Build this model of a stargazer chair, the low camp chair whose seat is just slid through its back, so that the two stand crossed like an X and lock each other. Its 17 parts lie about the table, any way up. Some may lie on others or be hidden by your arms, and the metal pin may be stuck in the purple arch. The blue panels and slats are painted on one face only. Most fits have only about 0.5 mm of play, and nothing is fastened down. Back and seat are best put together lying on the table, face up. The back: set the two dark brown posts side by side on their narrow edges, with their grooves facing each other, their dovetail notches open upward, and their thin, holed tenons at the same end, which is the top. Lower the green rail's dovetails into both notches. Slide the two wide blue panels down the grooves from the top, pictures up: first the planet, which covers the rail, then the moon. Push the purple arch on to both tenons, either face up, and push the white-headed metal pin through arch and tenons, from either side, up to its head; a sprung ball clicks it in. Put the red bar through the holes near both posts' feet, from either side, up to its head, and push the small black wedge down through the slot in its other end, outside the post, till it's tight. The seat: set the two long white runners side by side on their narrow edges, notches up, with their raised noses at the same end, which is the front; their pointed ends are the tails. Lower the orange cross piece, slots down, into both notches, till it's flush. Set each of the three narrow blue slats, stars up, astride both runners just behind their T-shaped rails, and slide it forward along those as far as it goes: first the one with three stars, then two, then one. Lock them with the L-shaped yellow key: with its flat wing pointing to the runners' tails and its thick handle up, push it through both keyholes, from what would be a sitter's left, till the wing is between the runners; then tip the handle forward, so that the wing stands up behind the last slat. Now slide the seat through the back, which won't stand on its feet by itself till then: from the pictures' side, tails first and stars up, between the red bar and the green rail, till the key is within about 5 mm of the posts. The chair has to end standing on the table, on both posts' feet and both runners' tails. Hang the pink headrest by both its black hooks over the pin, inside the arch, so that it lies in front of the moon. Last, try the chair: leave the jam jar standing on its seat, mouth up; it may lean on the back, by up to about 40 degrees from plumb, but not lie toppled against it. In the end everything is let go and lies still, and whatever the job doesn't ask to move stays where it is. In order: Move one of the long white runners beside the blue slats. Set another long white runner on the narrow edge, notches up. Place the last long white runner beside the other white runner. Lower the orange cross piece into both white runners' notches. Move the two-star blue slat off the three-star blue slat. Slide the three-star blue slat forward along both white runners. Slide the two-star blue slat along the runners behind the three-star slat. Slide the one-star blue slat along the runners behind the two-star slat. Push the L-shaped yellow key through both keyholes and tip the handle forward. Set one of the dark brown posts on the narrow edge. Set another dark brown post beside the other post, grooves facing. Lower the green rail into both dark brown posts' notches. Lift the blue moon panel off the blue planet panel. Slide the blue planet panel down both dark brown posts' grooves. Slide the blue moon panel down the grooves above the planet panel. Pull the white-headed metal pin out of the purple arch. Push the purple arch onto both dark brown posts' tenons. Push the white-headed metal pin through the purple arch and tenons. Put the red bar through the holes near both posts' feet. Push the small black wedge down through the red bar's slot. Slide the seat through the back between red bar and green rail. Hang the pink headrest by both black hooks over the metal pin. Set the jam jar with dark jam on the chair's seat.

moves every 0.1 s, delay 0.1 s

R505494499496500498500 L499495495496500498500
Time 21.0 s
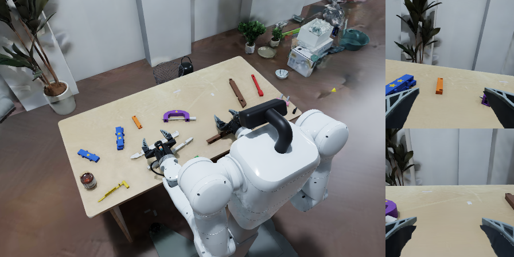C551 R538757478453513587588502547078e606729354 L453748437455507589587484546079e518729309

R510488497493500496500 L498490489492501497500
R519474495489500493500 L496479479486501495500
R525468493483499490500 L495474472481501493500
R529457494482499489500 L494464468479501493500
R531454494482500489500 L493463466477501493500
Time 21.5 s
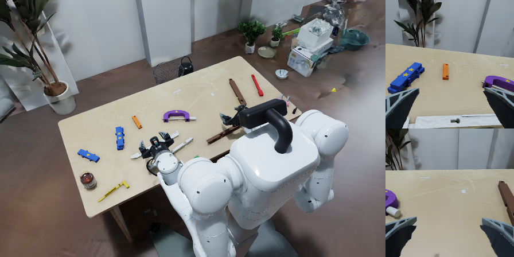C551 R548748474456545578588502548078e613728356 L453741426460541582586487549079e513727304

R534453494481500487500 L491458466477502493500
R518466501491500494500 L492469482488501497500
R526471492482498486500e599445603 L495474471477504495500e367461479
R536460487475497481500e592421619 L497466460469505492500e357443497
R548449483467496476500e590385631 L495458448460506490500e336398500
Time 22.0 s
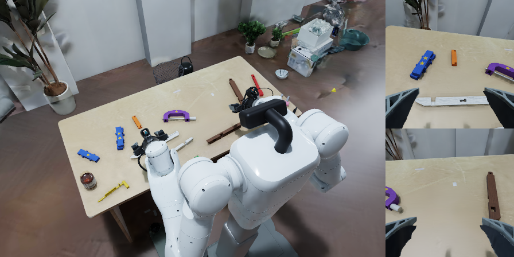C551 R555733474459559569588507546078e630722377 L450729418466559573585486551079e488722301

R557445479463496472500e585357627 L495455438454507489500e335359499
R568441475460496467500e574337616 L493453427448507489500e349330501
R577445475461499465500e559342594 L493456423447505490500e376327504
R586448477463503465500e546353571 L493457424449503492500e405332508
R582454480470505469500e537375548 L495460435457501495500e432360510
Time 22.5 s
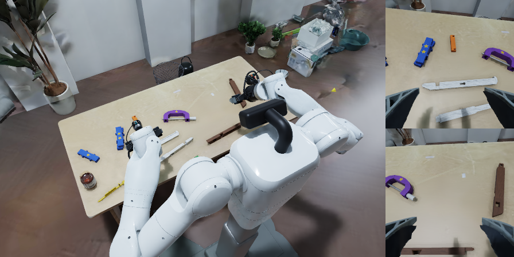C551 R557722470463581546584508554078e646696405 L449721407481582554587489547079e454694299

R576460485477506474500e530399528 L496465449467500498500e456392511
R563467491484507481500e522427512 L496472464477499501500e475425508
R542476497492506489500e514456502 L494482482489499503500e490460504
R516488504500503497500e505484499 L495493497
R502499500
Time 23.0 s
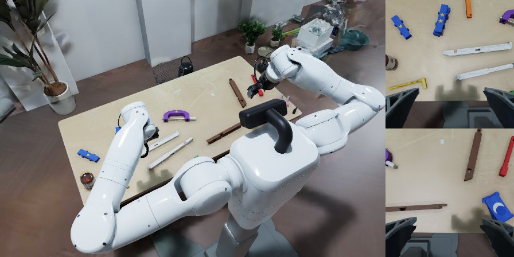C551 R574713467481593533587500549078e653675413 L448713397482593533587500549079e442669301

hold
hold
hold
L503505504498505500475
L507511508496509501475
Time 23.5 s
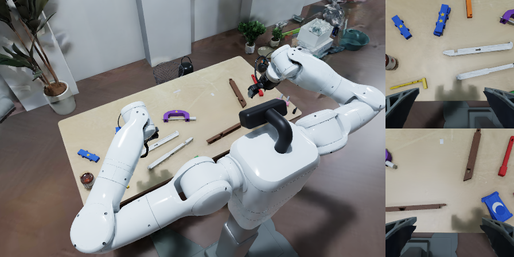C551 R574713467481593533587500549078e653674413 L449714398483593533589499546068e442662304

L510521511492516504486
L512529513488522506500
L517538515485527506500
L522541518486529504500
L524542519486529502500
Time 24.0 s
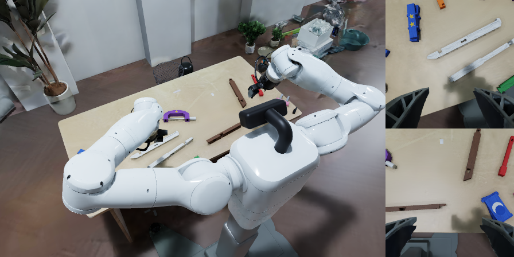C551 R574713467481593533587500549078e653674413 L457727408488596524599511506054e442635324

L523541520487529501500e509488570
L523540521488530501500e514493568
L521539521489530501500
L521539520490529499500
L521538520490528499500e526507559
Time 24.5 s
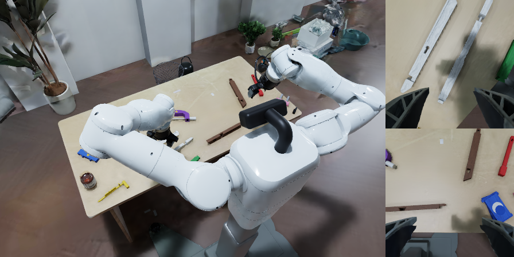C551 R574713467481593533587500549078e653674413 L468746419496599510586508450054e448633355

L517535517492523499500e528505552
L510531513494520500500
L506527507496514499500
L505522505497509499500
L501512501498504500500
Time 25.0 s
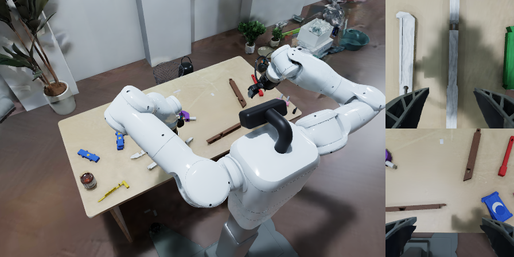C551 R574713467481593533587500549078e653674413 L475761426501600501565500424054e457638374

L500504500
hold
hold
hold
L500509499500500500482
L501516498500500501482
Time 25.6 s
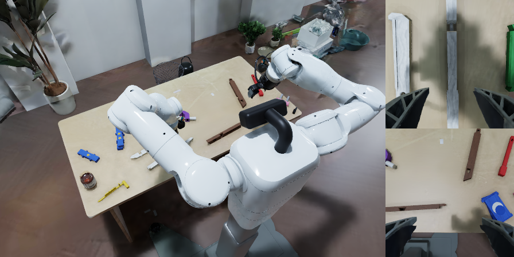C551 R574713467481593533587500549078e653674413 L475763426500600500565500424046e458640376

L502518497500500501490
L502510498
L501508500
L501508501
L501509500e506502507
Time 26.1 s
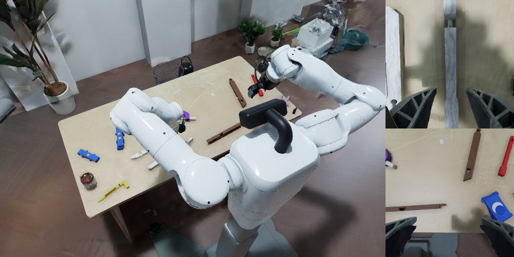C551 R574713467481593533587500549078e653674413 L475769426499600500565501424036e458643378

L501507500e507500507
L498507500
L498507501
L499508500
L500504500
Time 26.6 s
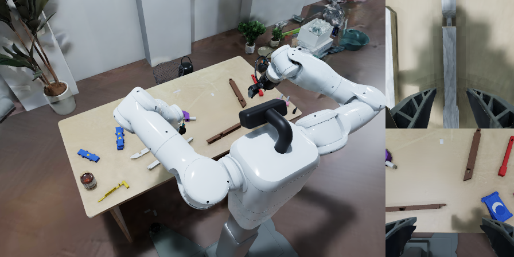C551 R574713467481593533587500549078e653674413 L476772426500600500565500424036e460645380

Le504499503
hold
hold
hold
L500501500
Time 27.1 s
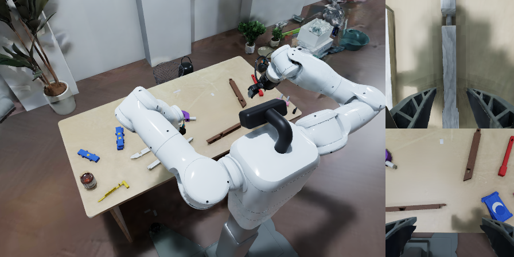C551 R574713467481593533587500549078e653674413 L476773426499600500565501424036e461645381

L500502500
L500503500
L500504500
L499504500e507499506
L499504500e508498506
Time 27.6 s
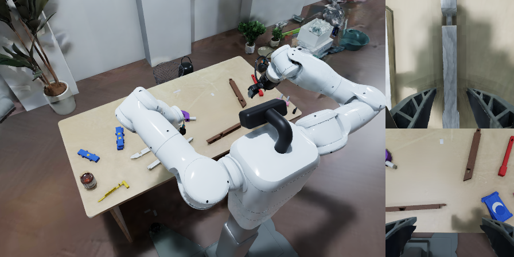C551 R574713467481593533587500549078e653674413 L476774426500600500565500424036e461645381

L497503500
L500500500
hold
hold
hold
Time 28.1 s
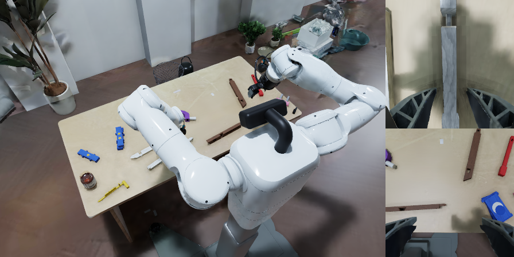C551 R574713467481593533587500549078e653674413 L476774426500600501565501424036e463644382

hold
L498497500
L497494500499500499500
L498495500499500499464
L497498502500500500464
L498499501501500500479
L499500501501500500487
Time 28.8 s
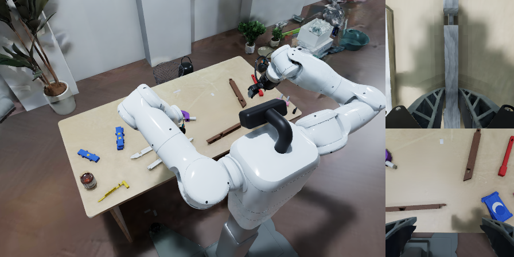C551 R574713467481593533587500549078e653674413 L475773426500600500565500424014e463644382

L499500500500500500487
L499500501500500500487
hold
hold
hold
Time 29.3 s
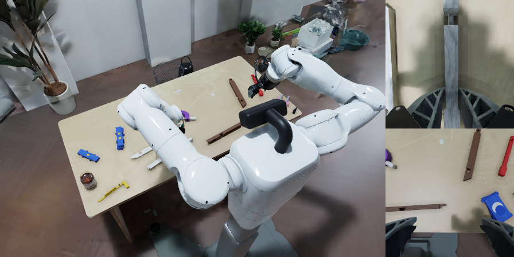C551 R574713467481593533587500549078e653674413 L475772426500600500565500424014e462642380

hold
L497491500
L493481500
L475477501
L460478500
L445487501499498500490
L439495502
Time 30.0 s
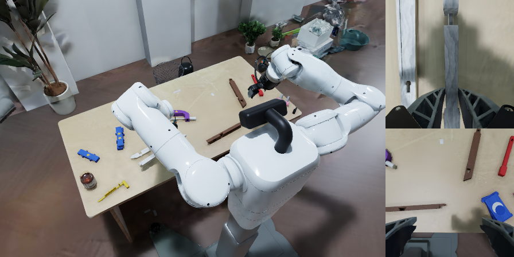C551 R574713467481593533587500549078e653674413 L461764426502600499564498423014e459639377

L441500501
L448500499
L454500500
L455501500
L454502499499499500490
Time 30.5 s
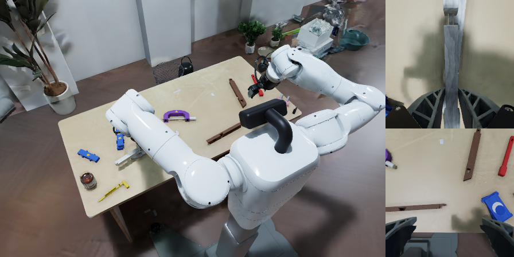C551 R574713467481593533587500549078e653674413 L436764426501600499565498424014e455645375

L451502499
L454508500
L460515499
L477519497
L491520498
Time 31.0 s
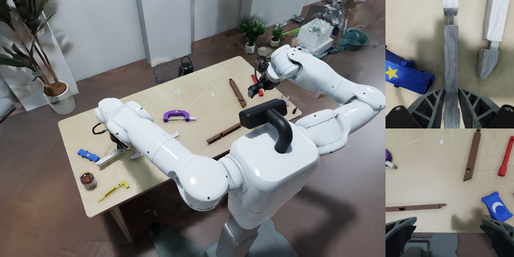C551 R574713467481593533587500549078e653674413 L415768426501600498565498424014e454656376

L500512500
L502504501
hold
hold
hold
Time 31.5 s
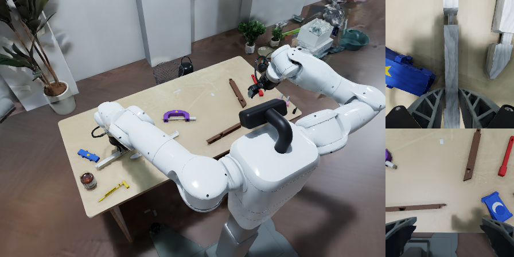C551 R574713467481593533587500549078e653674413 L415771426501600498566497424014e454661376

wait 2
L500501500
L500501501
L501504501
L501506500
L500506499
L499504500
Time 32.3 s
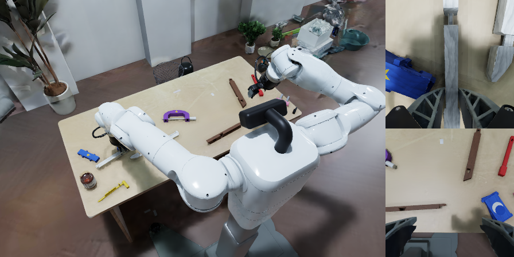C551 R574713467481593533587500549078e653674413 L416773426501600498566497425014e454662377

L500503500
L500502500e504502504
Le504502504
L500500500
hold
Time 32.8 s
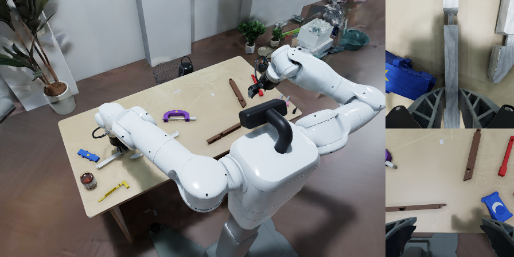C551 R574713467481593533587500549078e653674413 L416773427501600498566497425014e455663378

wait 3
L499500500500500500514
L499500500500500500512
L500500499500500500509
hold
hold
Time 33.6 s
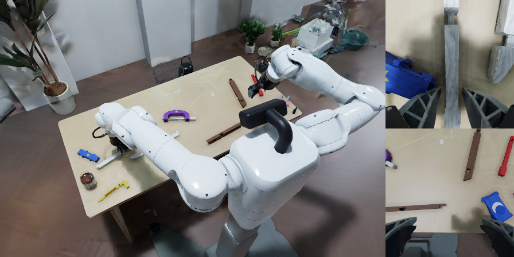C551 R574713467481593533587500549078e653674413 L416773427501600498565497424025e455663378

hold
hold
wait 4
R490504498499496499483
R480508495499491499483
R462514491499484499490
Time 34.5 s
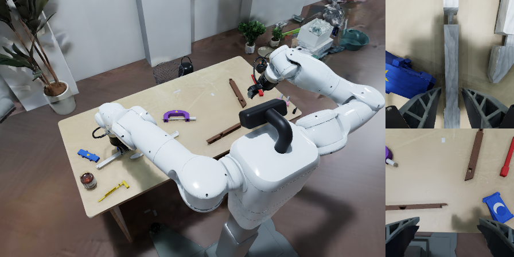C551 R568716466480593530582499557062e649674418 L416773427501600498566497425025e455662378

R451518489499480498500
R442521487498476499500
R441523488499474498500e469450535
R435527486500470498500e458454537
R431530485501468497500e447461538
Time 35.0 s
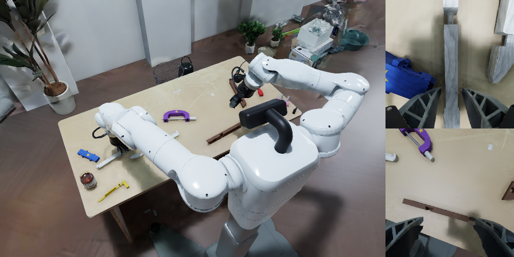C551 R543725460470593519558502581062e637669429 L416773427501600498566497425025e455662378

R434530485502469497500e442474533
R440527487502472499500
R442525487502475501500
R442527485501476502500
R441527484501476503500e443495509
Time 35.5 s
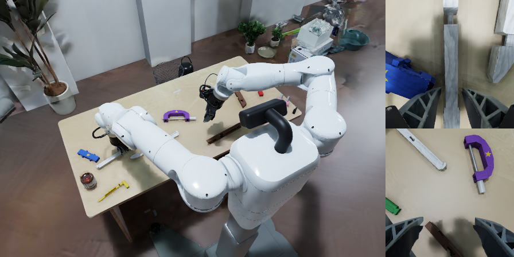C551 R509738452462592505509498600062e609662441 L416773427501600498566497425025e455662378

R442526486502476503500e439490505
R443524490505476503500
R443525490504476504500
R443526488504477505500
R444527489504478505500
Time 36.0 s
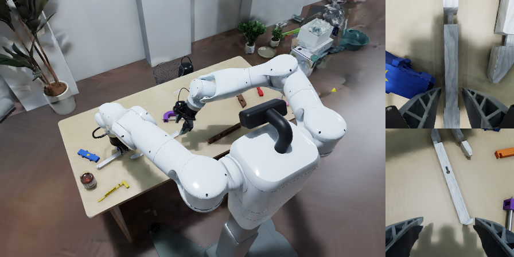C551 R478750444454588491465491593062e580664440 L416773427501600498566497425025e455662378

R454527490503482504500
R464527495504486504500
R476523497503491503500
R484518496501495501500e482519487
R493509499
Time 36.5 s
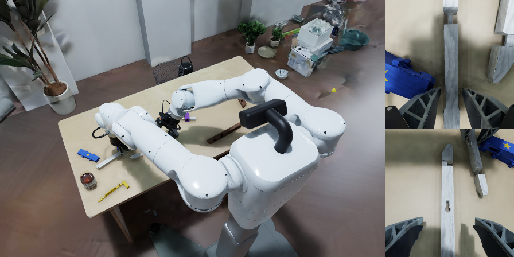C551 R461762441452586484444483581062e561671433 L416773427501600498566497425025e455662378

R497503498
hold
hold
hold
R498508499500499501482
R496514499500499502482
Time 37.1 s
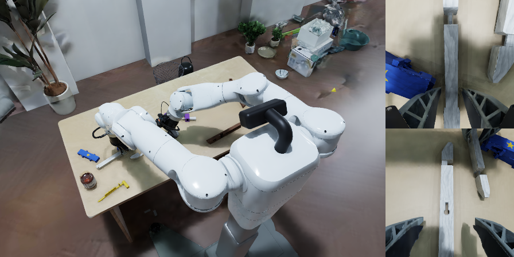C551 R460763440451585483443483581054e559675431 L416773427501600498566497425025e455662378

R498517499499500501490
R499511500
R499509500
R499508500
R499509499
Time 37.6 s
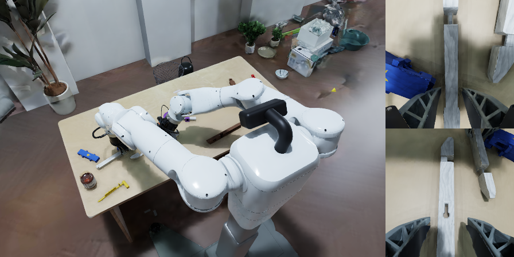C551 R458769440450585483444483581044e557679428 L416773427501600498566497425025e455662378

R499507499
R499507499
R499508499
R499507499
R500504499500500499460
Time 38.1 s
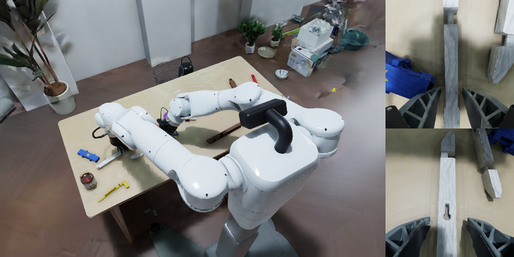C551 R458772440450585483444483581044e555681426 L416773427501600498566497425025e455662378

R501501500501500499460
R501500500501500500470
R501500500500500500479
R501500502500500500478
R500500502500500500478
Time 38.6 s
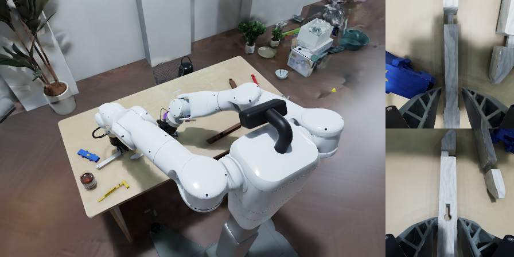C551 R458772440450585483444483581022e555681426 L416773427501600498566497425025e455662378

hold
hold
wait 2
R501496499501499501490 L501495501500500499500
R501491500502499501490 L503490501500500498500
R502486502503498501490 L504486502501500497500
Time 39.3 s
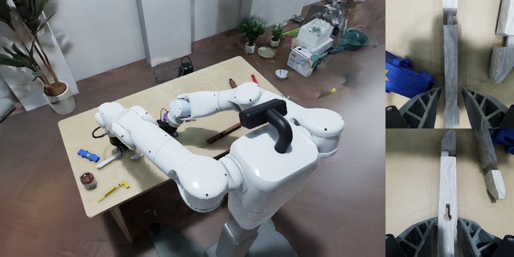C551 R458771439450585483443482580022e557680428 L416771427502600498566497425025e455661377

R502483503504498502490 L505484502501500497500
R505481503506497503490 L510480503501499495519
R507479503508496503490 L515478504501499494519
R515477503514492505490 L528472507502500489511
R522475503519489507490 L542467509502500485500
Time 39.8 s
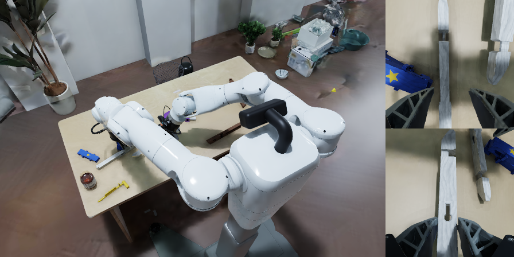C551 R461762441445583492439467572022e566671434 L424761427514599499565490425043e454653375

R529475502522487506490 L552465513503499482500
R532475502524487506490 L558465514504499480500
R534475502525487505490e536475511 L560466513504500479500
R535476502525488503490e534476507 L561467513503500479500
R533476502525489502490 L561469513503500479500
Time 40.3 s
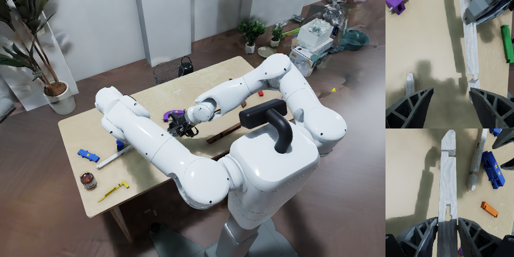C551 R477750443436576515431436534022e582657441 L453744434547588504559472425044e452646372

R533476503526489501490 L561470512503500480500
R530479503523491500490 L554481510503500483500
R527482502520492500490 L547491508502500486500
R520486502515494500490 L535500504501500491500
R515490502511497499490 L526504503500500494500
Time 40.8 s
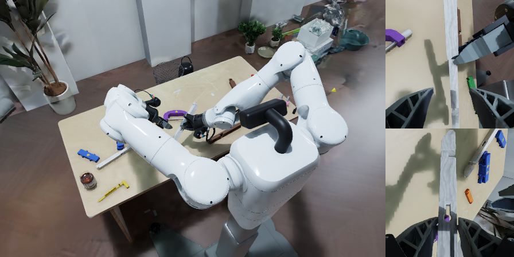C551 R492740444432565534430429494022e590646441 L479736438570571508550460423044e452645371

R507493503506499499490 L515502502500500497500
R502497501 L506502501
hold
hold
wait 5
L507505499501500500486
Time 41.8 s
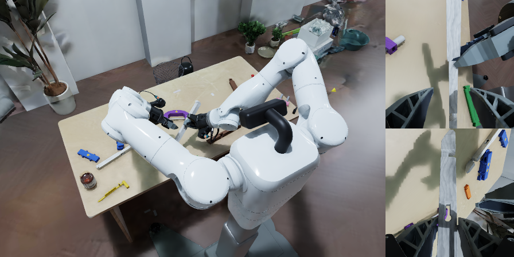C551 R493739444432564535429430491022e590644441 L481737439571570508549459423044e452646372

L512510499501500500486
L513510498501501500492
L509507498
L508506499
L507506500
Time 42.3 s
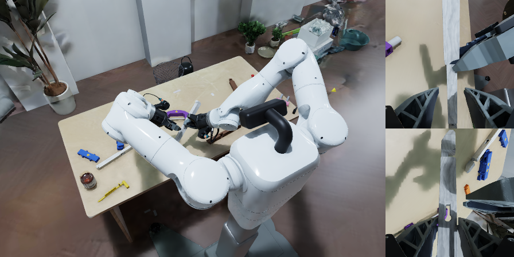C551 R493739445432564535429430491022e590644441 L486741439571570509549461422030e453646373

L507506499
L506506499e506499506
L506506500e507498507
L504506499
L503504499
